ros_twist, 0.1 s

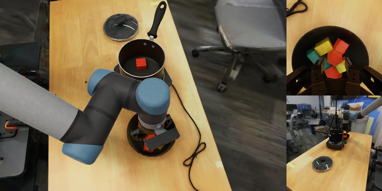R 662 -184 81, 0 0 -100, -94 -33 0, 44. Camera 621 -402 795, 3 45 -89, 100 -8 0

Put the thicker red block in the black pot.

twist: {linear: {x: -0.005, y: -0.001, z: -0.036}, angular: {x: 0.04, y: 0.04, z: -0.04}}
gripper: {position: 0.044}
